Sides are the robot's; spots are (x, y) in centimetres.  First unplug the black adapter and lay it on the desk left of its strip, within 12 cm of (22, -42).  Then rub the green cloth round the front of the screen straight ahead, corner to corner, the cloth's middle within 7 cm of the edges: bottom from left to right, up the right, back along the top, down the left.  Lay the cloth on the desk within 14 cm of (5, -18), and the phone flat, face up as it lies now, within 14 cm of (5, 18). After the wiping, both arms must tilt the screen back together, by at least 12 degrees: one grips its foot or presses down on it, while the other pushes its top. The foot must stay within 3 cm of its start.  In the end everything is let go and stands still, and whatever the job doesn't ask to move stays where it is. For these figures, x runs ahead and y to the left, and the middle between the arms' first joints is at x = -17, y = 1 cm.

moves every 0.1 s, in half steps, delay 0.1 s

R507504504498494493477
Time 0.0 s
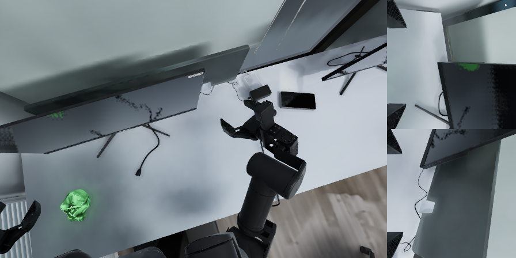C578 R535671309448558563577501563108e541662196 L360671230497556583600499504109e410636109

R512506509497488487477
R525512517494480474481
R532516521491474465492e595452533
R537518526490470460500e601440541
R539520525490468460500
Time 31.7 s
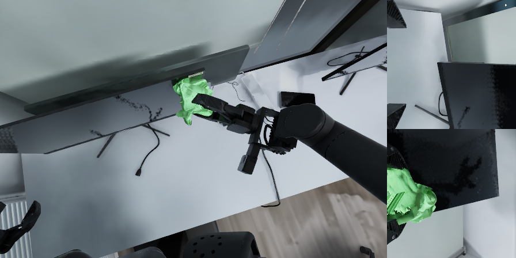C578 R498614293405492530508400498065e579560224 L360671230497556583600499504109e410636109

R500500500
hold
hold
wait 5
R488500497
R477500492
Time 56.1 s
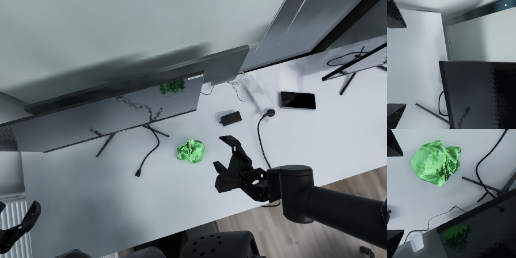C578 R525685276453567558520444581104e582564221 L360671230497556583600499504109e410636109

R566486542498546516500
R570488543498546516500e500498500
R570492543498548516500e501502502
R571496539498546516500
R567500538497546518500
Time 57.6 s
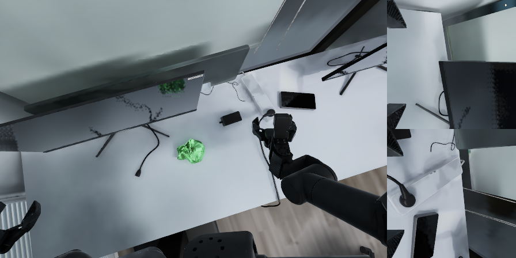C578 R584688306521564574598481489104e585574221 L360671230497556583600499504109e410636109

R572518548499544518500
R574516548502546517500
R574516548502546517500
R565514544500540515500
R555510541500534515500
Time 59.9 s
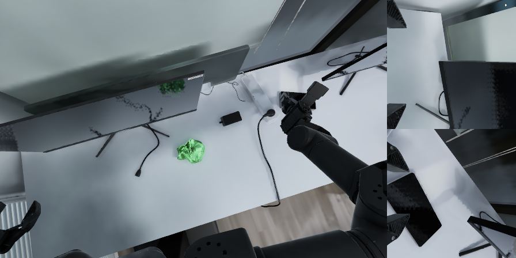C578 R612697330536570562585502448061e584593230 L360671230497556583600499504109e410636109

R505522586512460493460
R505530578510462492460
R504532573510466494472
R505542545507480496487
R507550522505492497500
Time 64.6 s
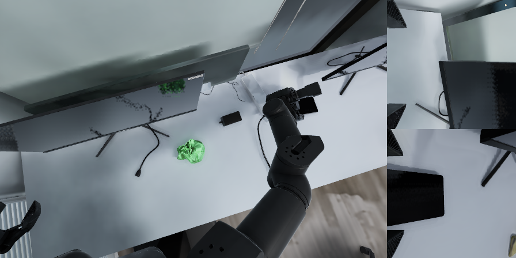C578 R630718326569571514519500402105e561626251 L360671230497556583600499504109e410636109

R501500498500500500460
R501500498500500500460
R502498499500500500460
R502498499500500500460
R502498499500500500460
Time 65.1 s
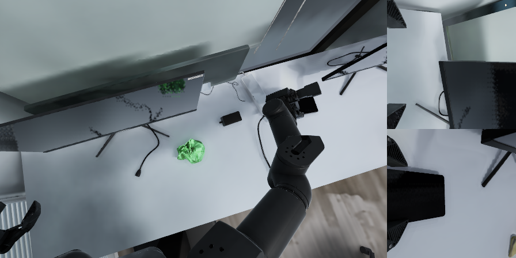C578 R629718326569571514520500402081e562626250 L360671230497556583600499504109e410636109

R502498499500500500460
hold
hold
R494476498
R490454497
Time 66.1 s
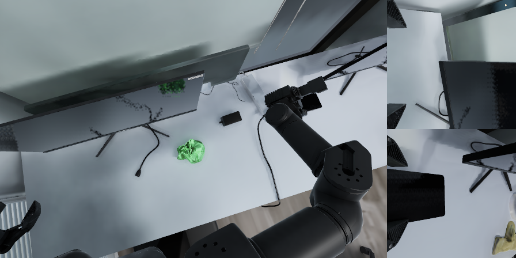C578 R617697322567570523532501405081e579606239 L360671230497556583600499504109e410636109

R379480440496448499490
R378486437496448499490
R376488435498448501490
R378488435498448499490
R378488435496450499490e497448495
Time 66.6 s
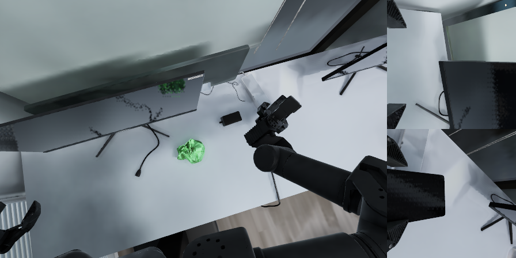C578 R586690309550570552572501430081e585587228 L360671230497556583600499504109e410636109

R378490435496450501490e493454502
R378490435498448499490
R379492434498450499490
R381494432496452501490
R380494436496452501490
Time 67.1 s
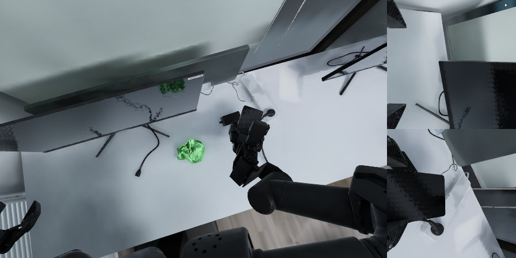C578 R553686294521570569595500470081e584579227 L360671230497556583600499504109e410636109

R380496438496452499490
R378498437498452499490
R376500437498454501490
R376504437498456501490
R372500442499456502490
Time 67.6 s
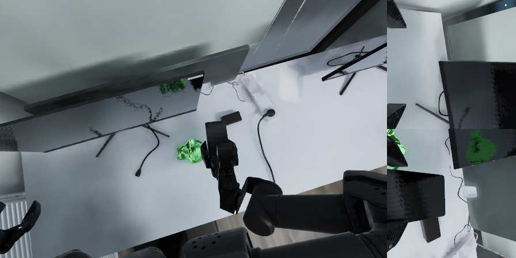C578 R522685278491571570599499514081e584581228 L360671230497556583600499504109e410636109

R372502444499456502490
R369502446499456502490
R369502446499456504490
R367498449501456504490
R367498449501458504490
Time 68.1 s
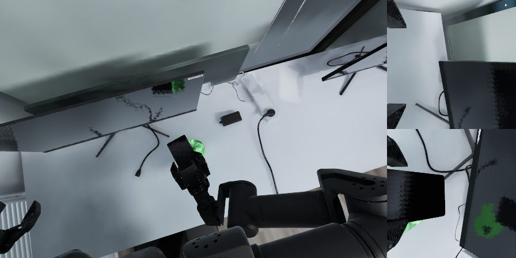C578 R491687263464572559585499552081e584596230 L360671230497556583600499504109e410636109

R365494448502458507490
R365494448501458504490
R366494451501458504490e448632501
R362490452502456507490e431634503
R368498449501458504490
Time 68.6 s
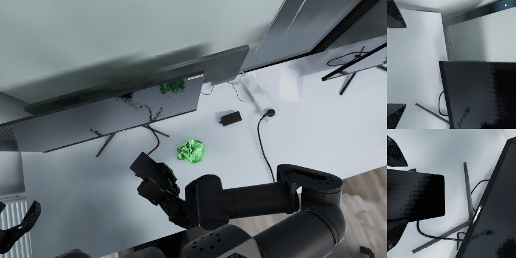C578 R458689248444572540558499582081e575624232 L360671230497556583600499504109e410636109

R366498451501458504490
R366496451501458504490
R374520451501464504490
R380542452501470504490e393566505
R410580456500480500490e422554482
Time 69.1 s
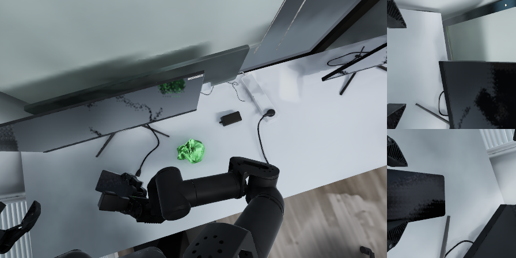C578 R427693235432571518526500597081e550648237 L360671230497556583600499504109e410636109

R429600463499492502490
R457600466
R467584467
R482556483
R490536489
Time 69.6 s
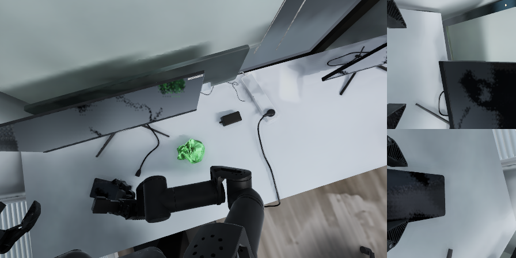C578 R413715229431571514520500598081e538657233 L360671230497556583600499504109e410636109

R495516497
R497506495
R502506494
R502506494
R502506494
R503506495
R503506495
R503506495
R503506495499498498520 L500500500500500500460
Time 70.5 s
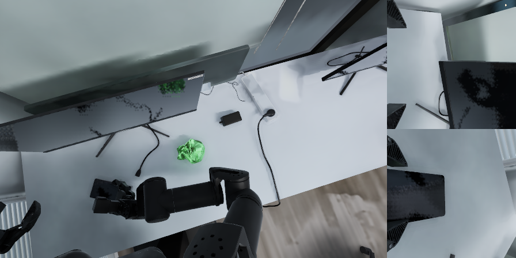C578 R412718228430570514520500598081e537657232 L360671230497556583600499504109e410636109

R503504495499498498520 L500500500500500500460
R503504497499498498517 L500500500500500500460
R498496501500500500508 L500500500500500500460
R498496501 L500500500500500500460
R496496501 L500500500500500500460
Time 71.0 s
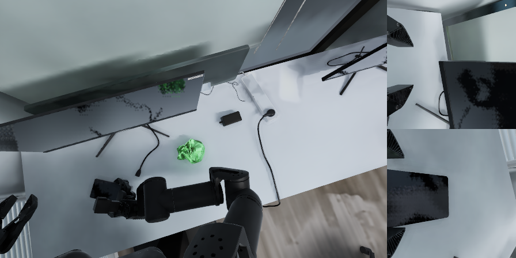C578 R413719228431571513519500598100e537657233 L360671230497556583600499504055e410636109

R498496501 L500500500500500500460
L500500500500500500465
L500500500500500500478
L500500500500500500492
hold
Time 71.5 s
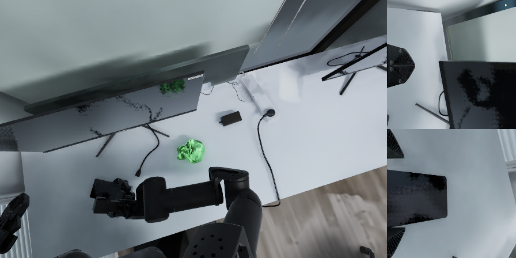C578 R412718228431571513519500598100e537657233 L360671230497556583600499504000e410636109

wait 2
R502478499
R507454498
R510412503 Le477476484
R514384508501498502500 Le471468478
R509366521502492507500 L499504496
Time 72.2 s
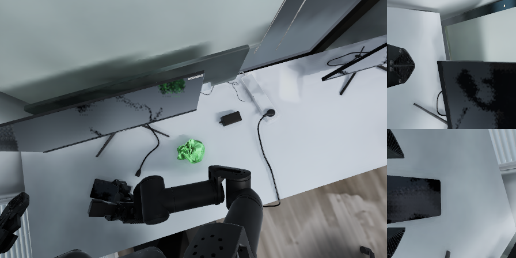C578 R415706227431572512519501598100e537657234 L360671230497556583600499504000e408634107

R510366532505490505500e484498514
R507364543507490506500e465500522 L511506513e465474485
R501360537504488509500 L523514522e450472485
R503362546506490508500 L550534538494504498500
R502360548506490508500 L566542556494504498500
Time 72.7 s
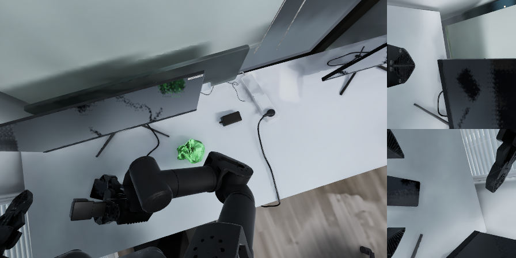C578 R418673231428569505507500600100e531653243 L362674233496557582600500505000e402631106

R502362548507488506500e491386630 L580540572497506497500
R505364551507488504500e509362626 L586544574497506497500e435552551
R511370552510488503500 L588544576496506499500e440558565
R508366550509490506500 L587550572494506498500
R507364545507490506500e515370555 L584548573495506497500
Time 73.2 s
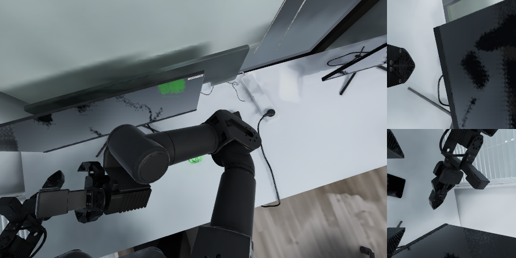C578 R421639239425566496493498600100e527627268 L380686250497561579600501503000e391644118

R507364543505490505500e518366544 L583550571495504497500
R508362550507490504500 L566550565
R509364544507490504500 L554554555496504499500
R505368553506490508500 L533556540
R503374561504488507500e483424508 L521554532
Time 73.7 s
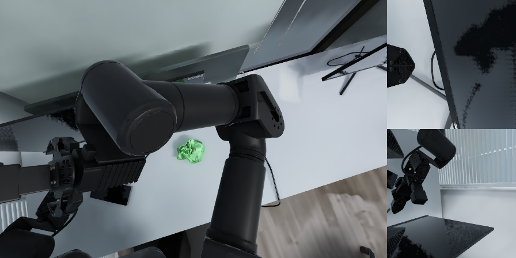C578 R424606249424565489482495598100e529600277 L396698267500563577600500500000e390658137

R496414594500490506500e515442500 L509554523
R495450625503492505500 L504552517
R496480650501492502500e552486489 L501542511
R499486673501490502500e560478484 L501534504
R506516669504490501500e560490484 L500528494
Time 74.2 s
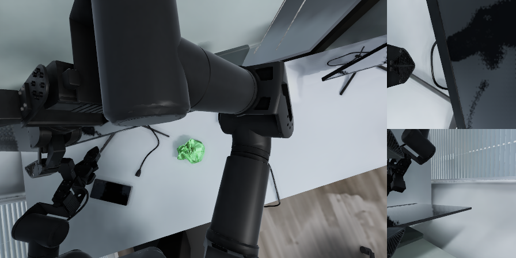C578 R421591267422561484475494597100e530591277 L398708274500563577600501499000e390661143

R513548656507490498500e551506486 L499530481
R521584604506494493500e538530487 L500534475
R516600541500500492500 L499536473
R503574503 L499534473
R501552502 L498540468
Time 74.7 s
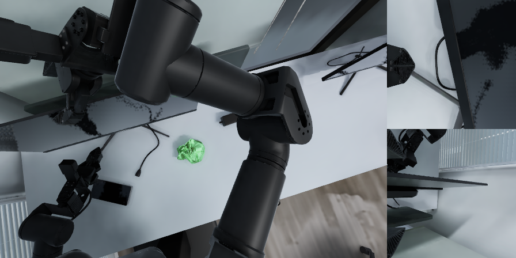C578 R421603289423561482470491595100e539595274 L398712273500562579600500499000e390660142

R501528502 L498540468492498500500
R501514502 L497540470490498499500
R501504502 L497538470490498499500
R501504502 L497538470490498499500
R501504502 L497540470490498499500
R501504502 L497540470490498499500
L497538470490498499500
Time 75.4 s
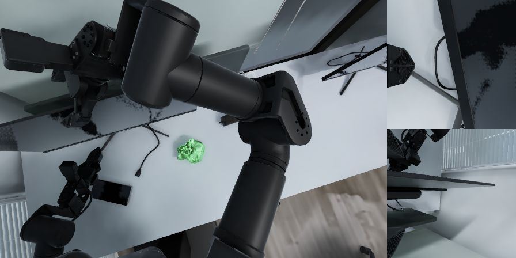C578 R422608289424562481470492595100e540598274 L398712273500560580600500499000e390660140

L497538470490498499500
L497540470490498499500
L497540470490498499500
R497498512 L497538470490498499500
R494498523 L497538470490498499500
R496496524498500499500 L497540470490498499500
R499498518494500498500 L497540470490498499500
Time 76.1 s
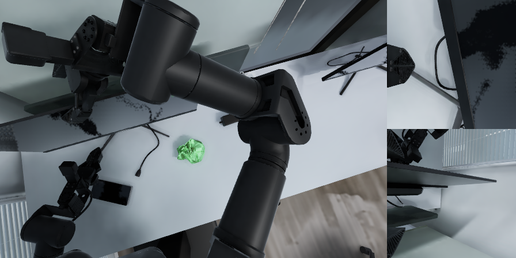C578 R421608292424562482471492595100e539597274 L398712273500560580600500499000e390660140

R501496519492500498500 L497538470488498499500
R502496523494502498500 L497538470488498499500
R497494536492504498500 L497540470490498499500
R494494548490506497500 L497540470490498499500
R493494552490506497500 L497540470490498499500
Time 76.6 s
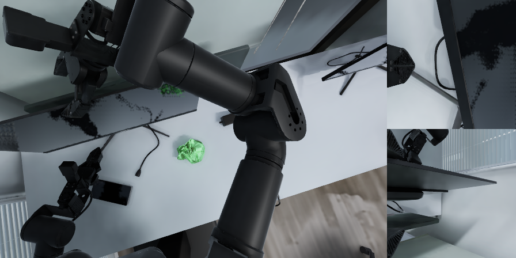C578 R421609294426562474468502595101e536596275 L398712273500560580600500499000e390660140

R493496550490506497500 L497538470490498499500
R493498552489506495500 L497540470490498499500
R493500552489506495500 L497540470490498499500
R491500549491506496500 L497538470488500499500
R492502547491506496500 L497540470488500499500
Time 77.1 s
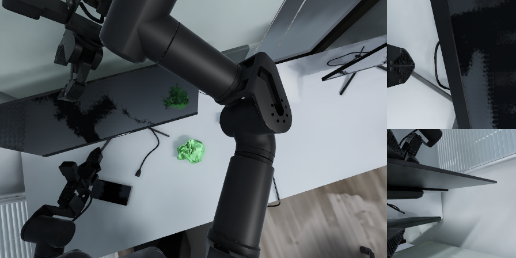C578 R419609302428561466468515594101e528592277 L398712273500560580600500499000e390659140

R492504547489506495500 L497540470489498501500
R494506548489506495500 L497538470489498501500
R497504534494506498500 L497540470490498499500
R500500523 L497540470490498499500
R502500517 L497540470490498499500
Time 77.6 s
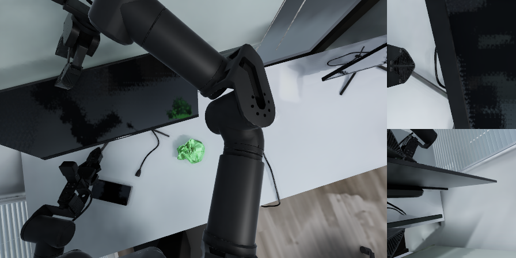C578 R417610308430560461469525592101e520590278 L398712273500560580600501499000e390660140

R502500515 L497540470488498499500
R502500515 L497540470488498499500
R502500515 L497538470490498499500
R502500515 L497540470490498499500
R502500515 L497540470490498499500
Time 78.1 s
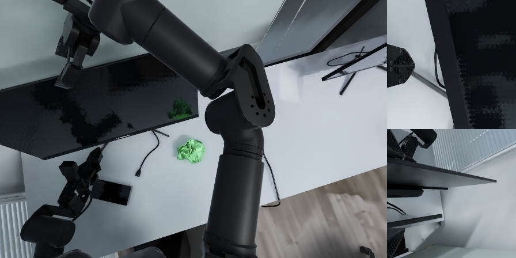C578 R417610308430559461469525592101e521589278 L398712273500560580600500499000e390660140

R509490496 L498514477490498499540
R514480479 L500490484490498499540
R508428484 L507454467492492500540
R500388500 L514418452500486500540
R526394472 L521432433501486498540
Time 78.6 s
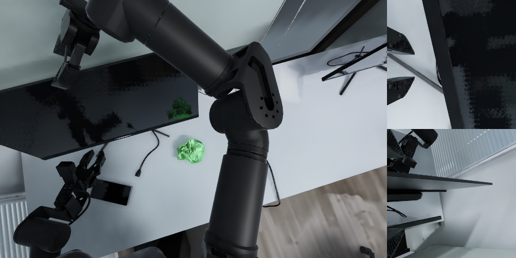C578 R419602306429560462471525593101e524587278 L399705269497564577600501503043e392659139

R555428430 L521454425499486498540
R570458421e569510489 L516476440496490499540
R563474423e561518489 L515486456496494499532e496478466
R544488441 L507496475498496499520e484486481
R530490462 L504504485498500499509
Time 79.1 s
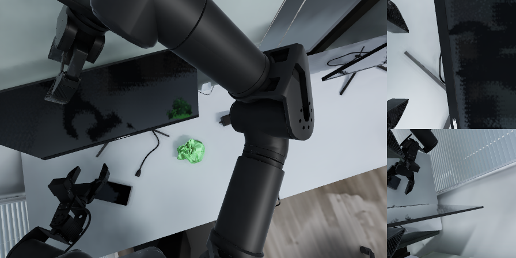C578 R432588291429560463472524593101e533583276 L403694258491563577599500512102e399655129

R515494481 L503508488
R505496495 L501508490
L501508490
L501508490
L500504494
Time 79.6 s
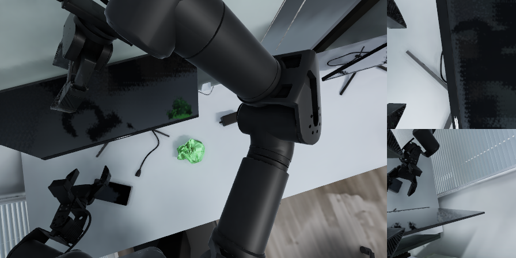C578 R435587288429560463472524593101e536584275 L403695257491564577599500511108e397654128

L499502496
hold
hold
hold
hold
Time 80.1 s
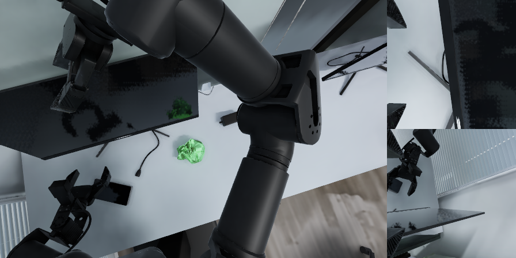C578 R435587287429560463471524593101e536584275 L403695256491564576599500512108e397654128

hold
hold
hold
hold
hold
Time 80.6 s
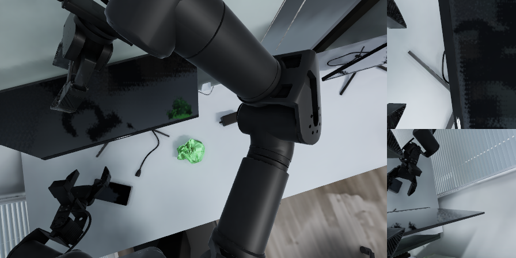C578 R435587287429560463471524593101e536584275 L403695256491564576599500512108e397654128

hold
hold
hold
hold
hold
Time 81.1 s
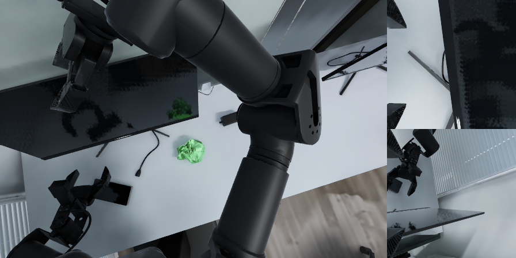C578 R435587287429560463471524593101e536584275 L403695256491564576599500512108e397654128

done
